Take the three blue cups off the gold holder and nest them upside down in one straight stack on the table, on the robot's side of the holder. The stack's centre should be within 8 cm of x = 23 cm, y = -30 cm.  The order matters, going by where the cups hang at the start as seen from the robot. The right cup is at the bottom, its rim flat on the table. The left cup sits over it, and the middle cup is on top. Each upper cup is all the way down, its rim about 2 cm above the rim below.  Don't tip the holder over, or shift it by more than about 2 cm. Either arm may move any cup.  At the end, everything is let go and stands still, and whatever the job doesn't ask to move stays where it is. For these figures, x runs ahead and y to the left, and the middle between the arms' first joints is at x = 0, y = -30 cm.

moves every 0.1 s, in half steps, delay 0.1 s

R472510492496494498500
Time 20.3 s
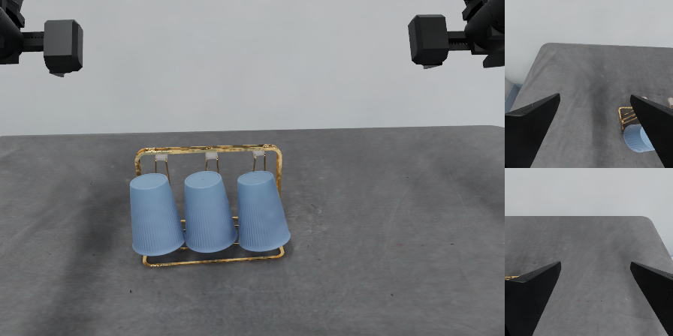C527 R572548426496564577600501505086 L421549414496564576600498508087

R445520486494488498500
R409534476490480495500
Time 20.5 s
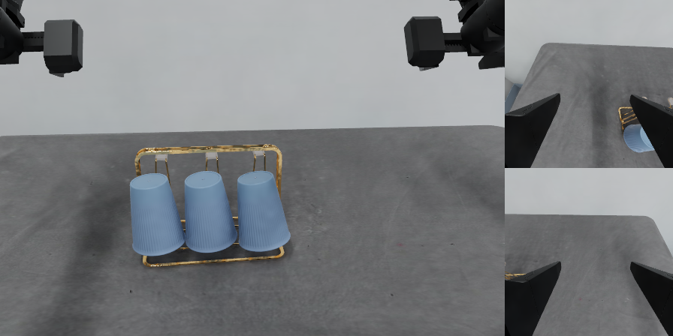C527 R569549425494565576600500508086 L421549414496564576600498508087

R388542468486476493500
R374546465486472493493
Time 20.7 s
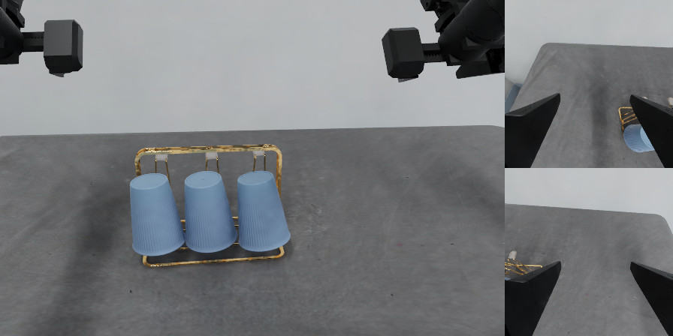C527 R559553422490568573599498515086 L421549414496564576600498508087

R374546465486472493493
R374548465484472493495
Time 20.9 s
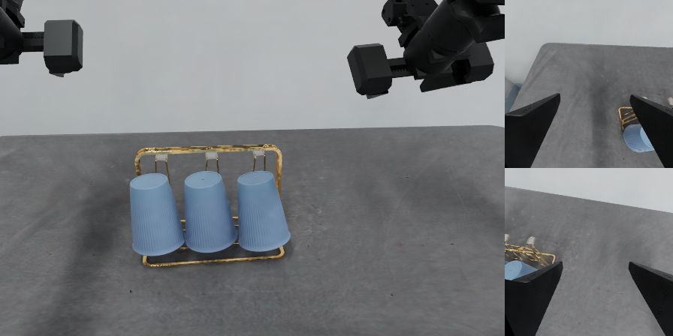C527 R543559417483573567596496528076 L421549414496564576600498508087

R374546465484472493500
R372546463486472493495
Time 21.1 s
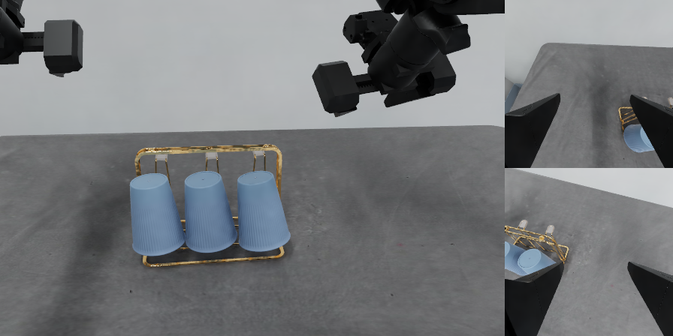C527 R530564413479577560593495538076 L421549414496564576600498508087

R372546465486472493500
R380556473486474493500
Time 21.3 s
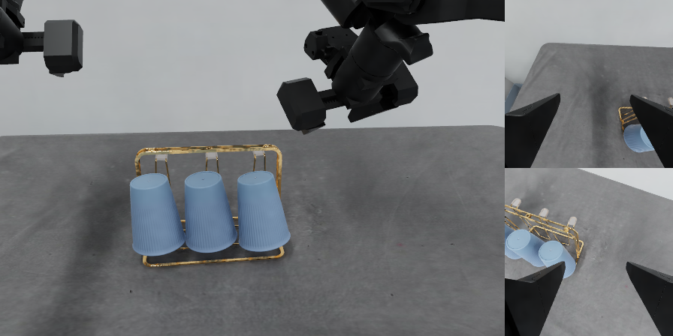C527 R521567410477580556589495544076 L421549414496564576600498508087

R387564482488478495500
R422564497492486497500
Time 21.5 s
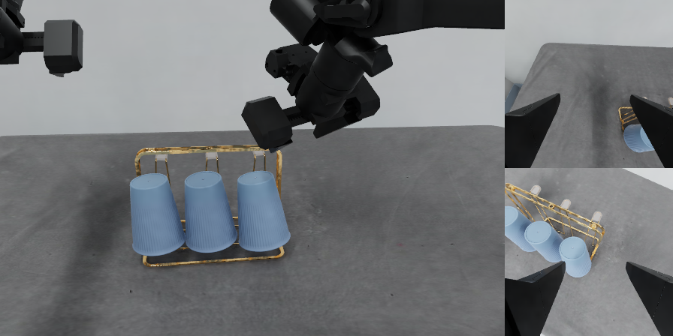C527 R509573407475583550585494552075 L421549414496564576600498508087

R457556509498494500500
R485530511
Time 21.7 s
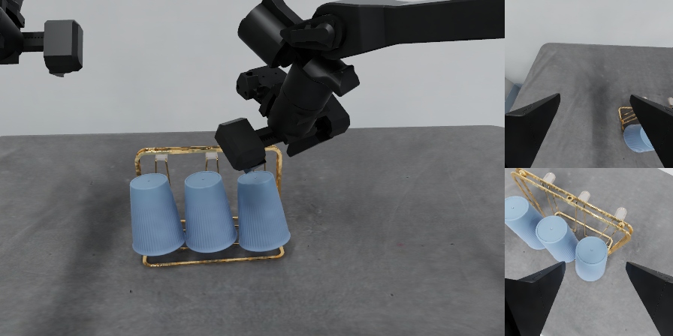C527 R502581407473584547583495556075 L421549414496564576600498508087

R496510504
hold
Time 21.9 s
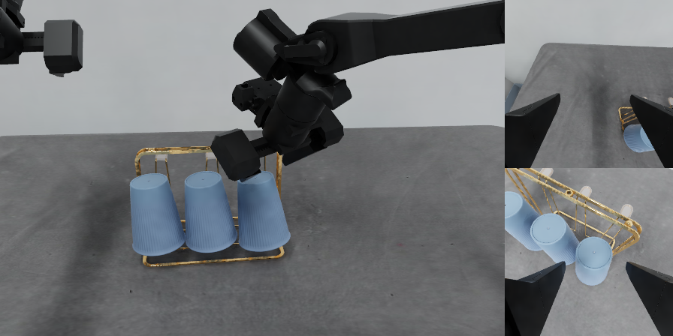C527 R501583408473584547583495556075 L421549414496564576600498508087

hold
R491510513
R484522527502498504500
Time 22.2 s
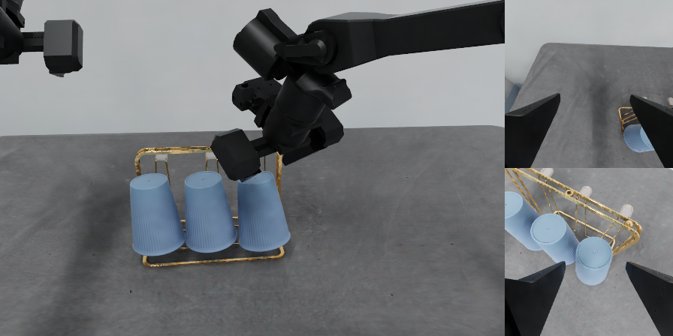C527 R501583408473584547583495556075 L421549414496564576600498508087

R484534529
R486542523
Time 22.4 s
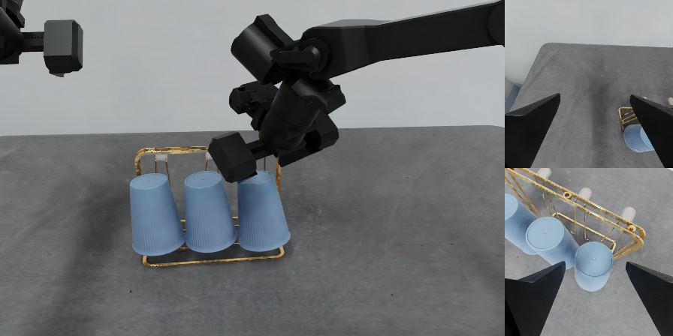C527 R499586411472584547583496556075 L421549414496564576600498508087

R491542517
R493538514
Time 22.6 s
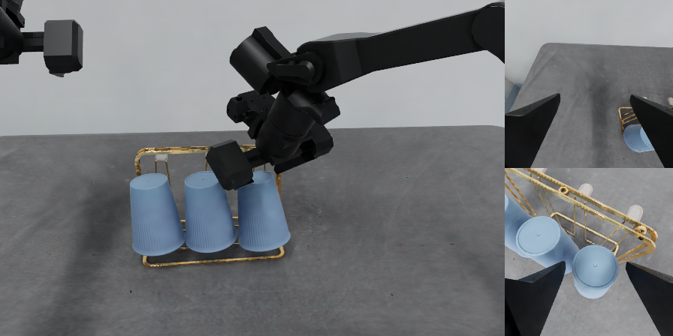C527 R498590413471583547582496557075 L421549414496564576600498508087

R498524506500500500475
R500510502500500500475
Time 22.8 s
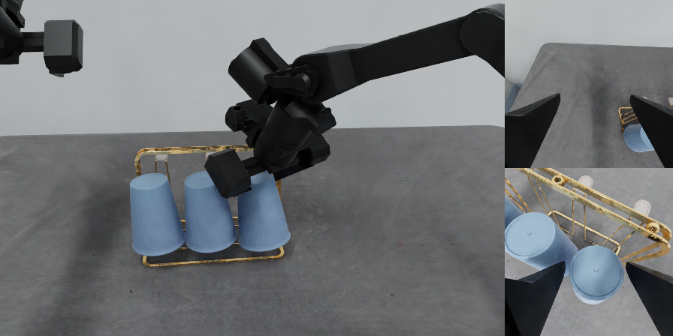C527 R498594414472584547582496557062 L421549414496564576600498508087

R500502500500500500488
R500500500500500500492
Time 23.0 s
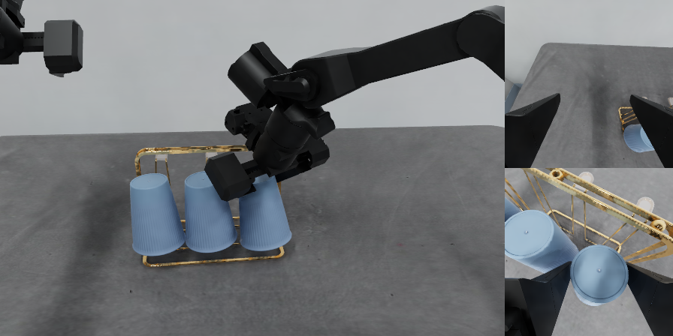C527 R498594414471583547582496557058 L421549414496564576600498508087

R500500500500500500492
R500500500500500500492
R502476498502500504490
R504450498504500506490
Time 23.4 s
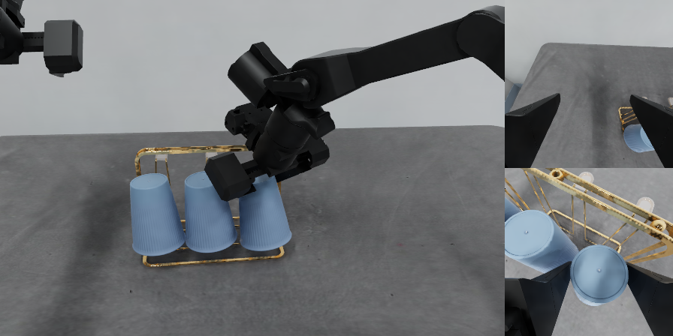C527 R498594414471583547582496557058 L421549414496564576600498508087

R506414500509500511490
R508396499511500513490
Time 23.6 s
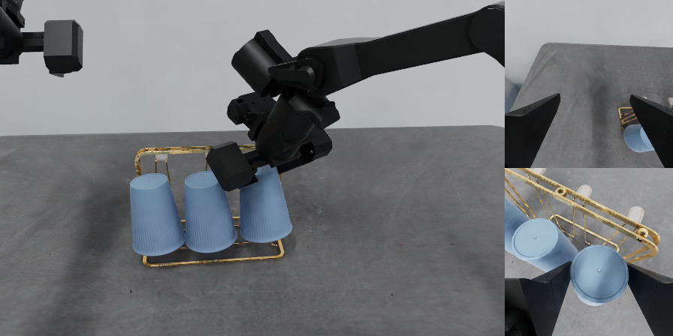C527 R498588414469582548582498557058 L421549414496564576600498508087

R510388497513500515490
R510388497511500515490
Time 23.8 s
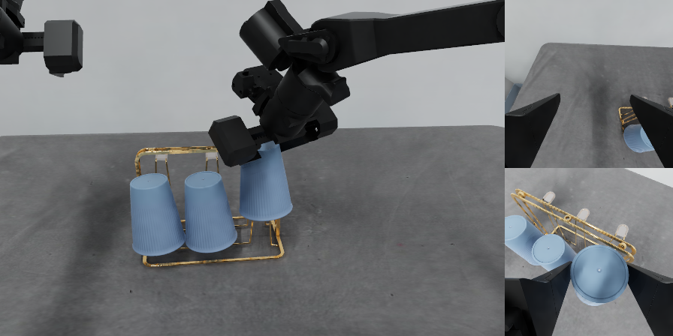C527 R499577414466578552582499557058 L421549414496564576600498508087

R502410470509492511490
R496430444507486509490
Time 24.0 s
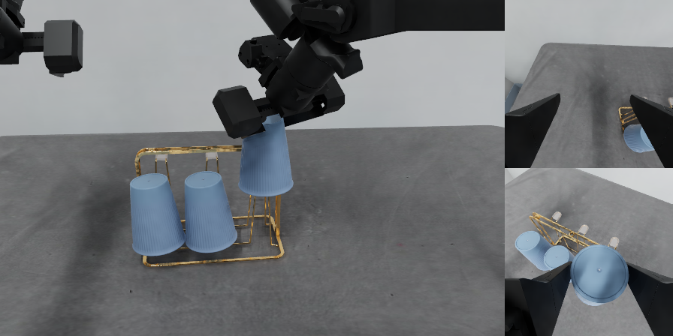C527 R500564412461574555582501557058 L421549414496564576600498508087

R488480417504480504490
R485516405500480502490
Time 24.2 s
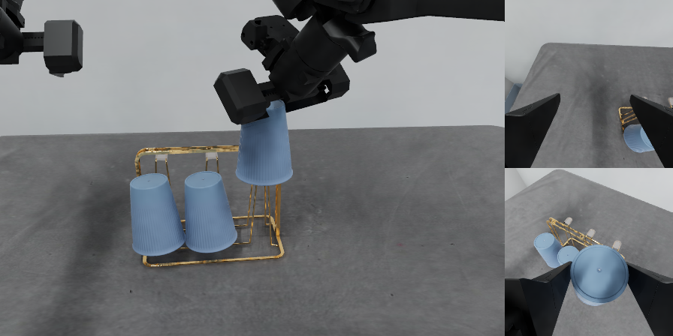C527 R499560404455572553578502563058 L421549414496564576600498508087

R486564417500484500490 L523516494498508500500
R488588437502490500490 L545530485496516498500
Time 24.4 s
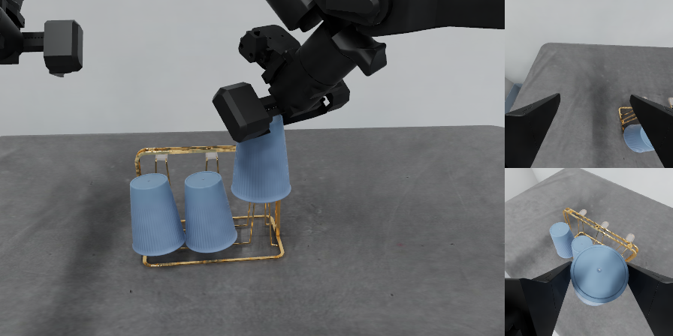C527 R497566394452572549573502569058 L422550414496565576600498507087

R493608459 L578552475492528497494
R494608468500498500490 L598562469490534497494
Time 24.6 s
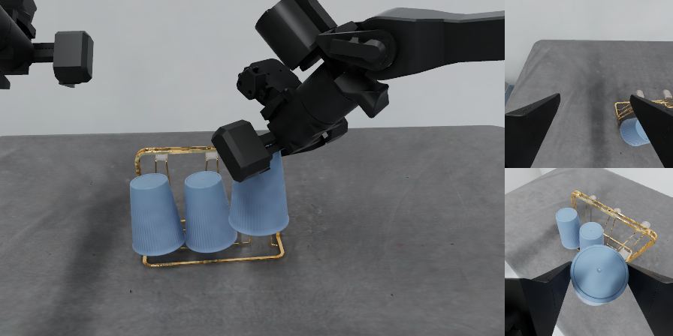C527 R497574390451572549572501570058 L426554412501566575600497501084

R496606474 L609572466488538497494
R496604474500498502490 L609572466488538495500
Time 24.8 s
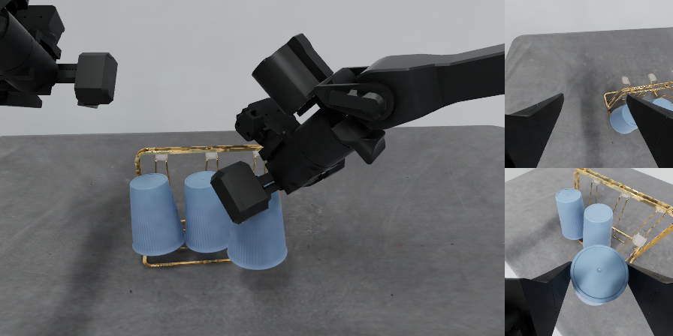C527 R496585387451572549571501570058 L437560409511569571599496488078

R497586484 L600580475490536495495
R499568492 L593586483490532495500
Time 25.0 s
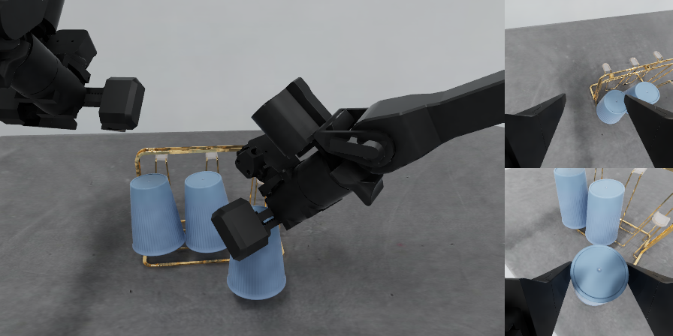C527 R496597384450572548570501571058 L450570405523572565596494473076

R500540500 L560574498494518498500
R500522500 L533558510498508500500
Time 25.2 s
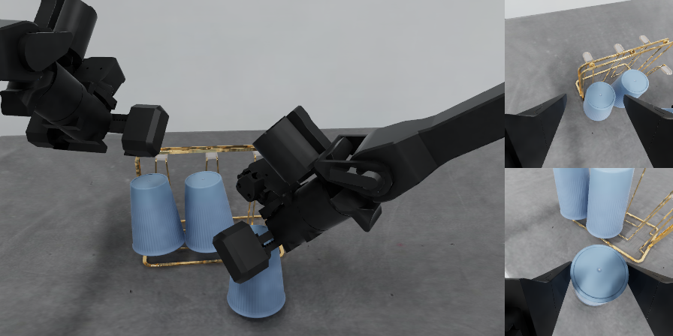C527 R496601384450572548571501571058 L456576404528573562594492466072

R500508502 L509530511
L504512502
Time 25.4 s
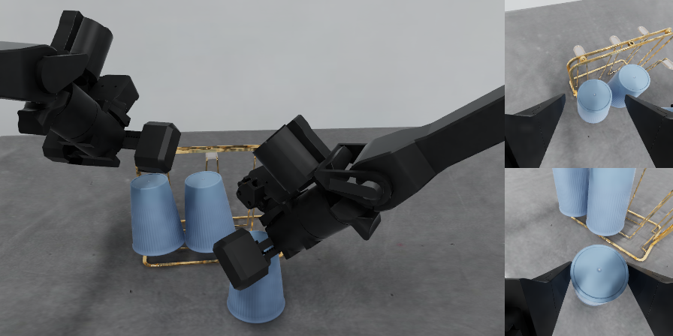C527 R496602384450572549571501571058 L458581405530573561593492464074

hold
hold
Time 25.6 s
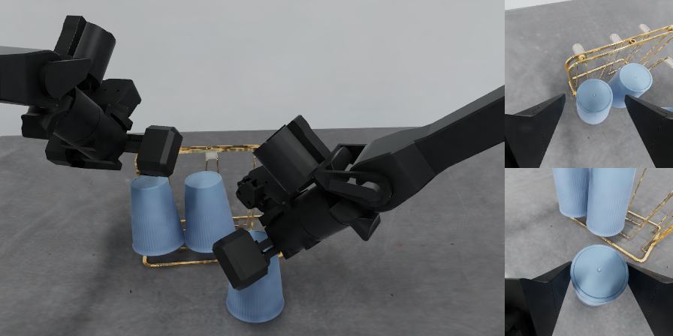C527 R496602384450571549571502571058 L459582405530574561593492464074

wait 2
R500500500500500500519 L507522511500500496500
R502502500500500498519 L513544521501500492500
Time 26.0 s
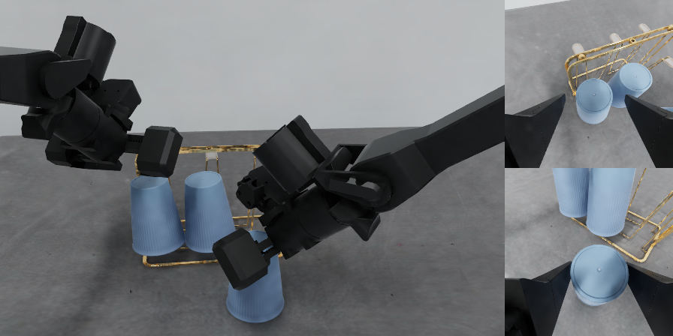C527 R496602384450571549571501571060 L459583405530573561593492464074

R500502500500500498513 L514558523
L515554521
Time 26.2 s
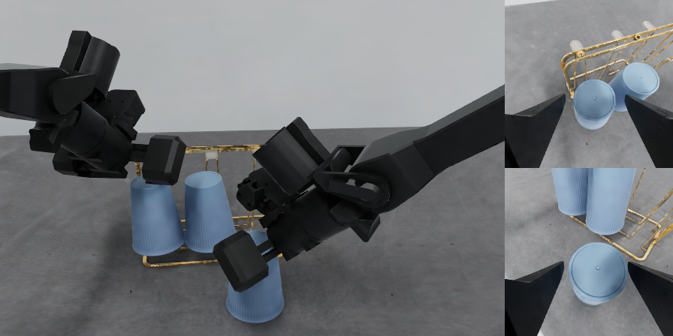C527 R496603384451572548571501571078 L460588408532572561593489465074

R498496502 L509532513498500500477
R498496500 L502514504498500502477
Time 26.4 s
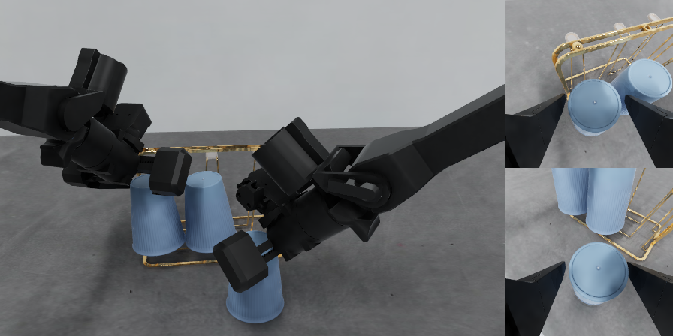C527 R496603384451572548571501571076 L462592409533572561593489464067

L500502502500500500490
L500502500500500500493
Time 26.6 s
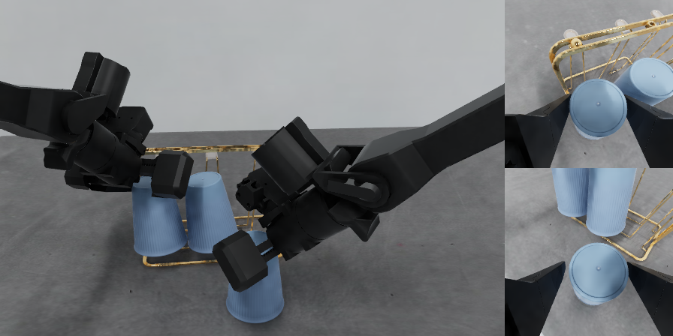C527 R496603384451572549571501571076 L462593410532573561593488464058

L500500500500500500493
L498502500500500500493
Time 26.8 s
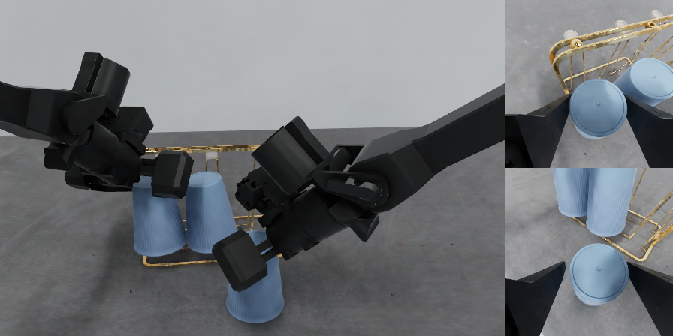C527 R496603384451572549571501571076 L462593410532573561593489464058

hold
hold
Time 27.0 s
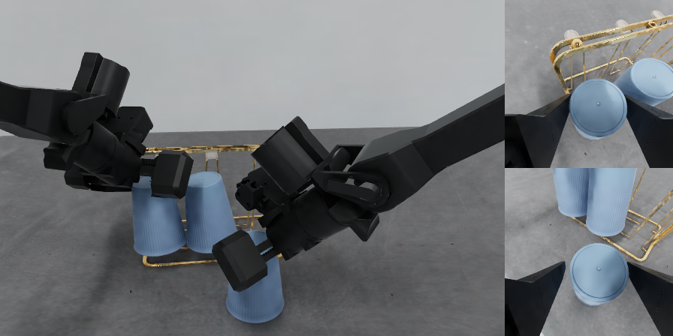C527 R496603384451572549571501571076 L461593410532572561593488465058

hold
hold
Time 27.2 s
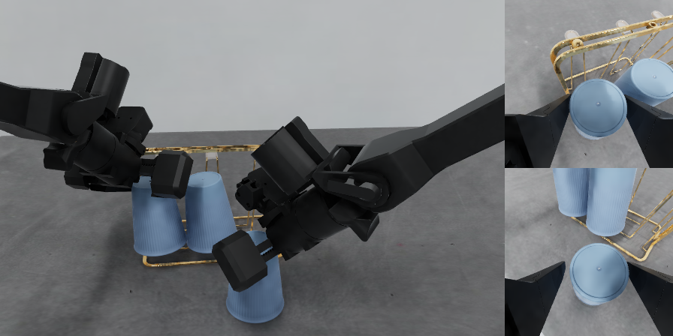C527 R496603384451572549571501571076 L461593410532572561593488465058

R504474496 L502474498502500502490
R511448491 L502450496502500504490
R537420491500498500500 L506416496504500506504
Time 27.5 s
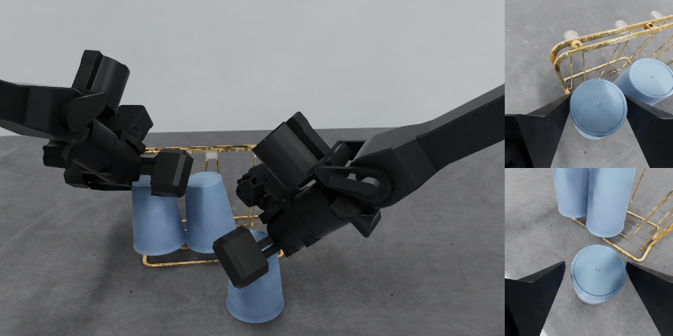C527 R497600384451572549571501571076 L462591409532573560593489464058

R561412490498496500500 L506396496505500508500
R590418496498494500500 L506386494507500509500
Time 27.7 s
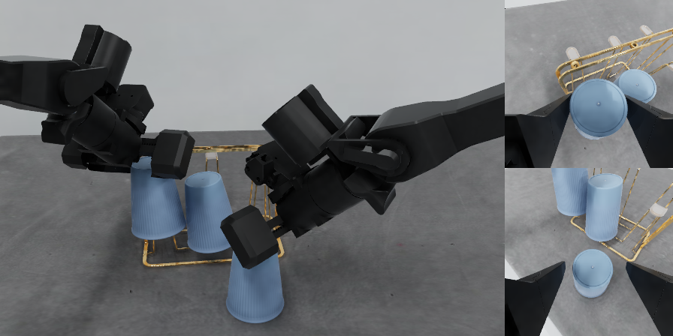C527 R503589383450572548570501571076 L462579409529573562593493464057

R606430499500492498500 L506386494507500509500
R612438502500492498500 L529410482506506506500
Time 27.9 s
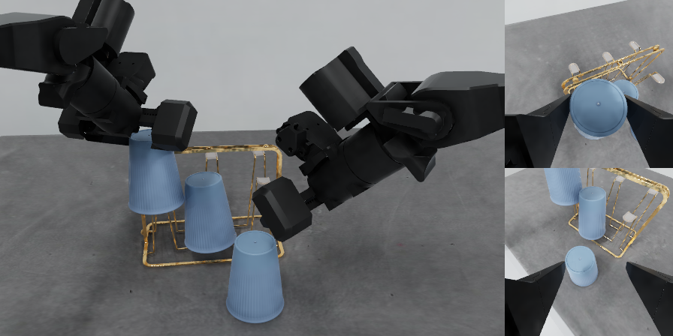C527 R510583383449572547569502572076 L463571409528573563593495464058

R610438502500492498500 L552432468504514504490
R584452500500492498500 L580470451502520502504
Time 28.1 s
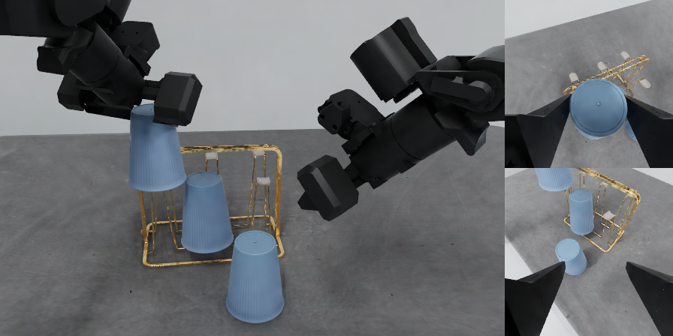C527 R521577383448573545567502574076 L466563407528572563592499461058

R560464500500494500500 L594486444502524500500
R528484500 L603506439500524500500
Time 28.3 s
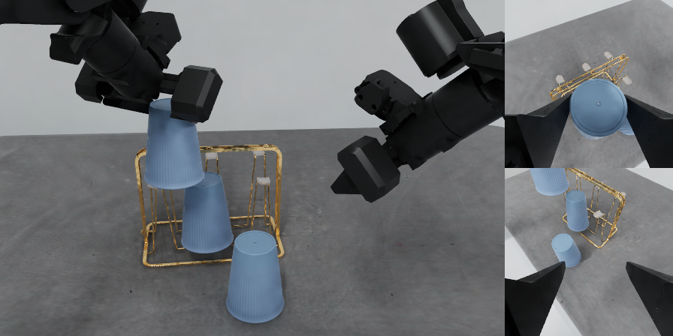C527 R531571383447573544565501576076 L478560400533572560588500452058

R510494501 L601514439500522500500
L590536444500518500500
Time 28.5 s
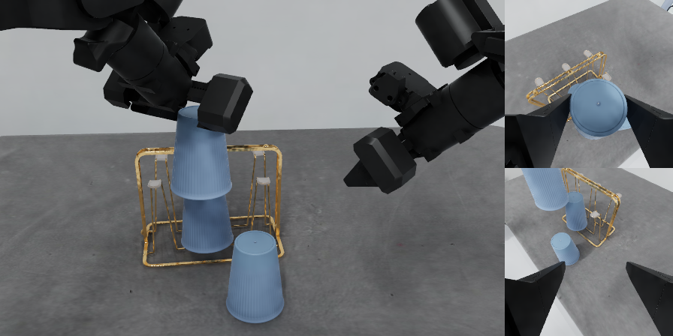C527 R532570383446573543564502576076 L485561395537573558584500446058

L580552451502512498500
L557556466500506500500
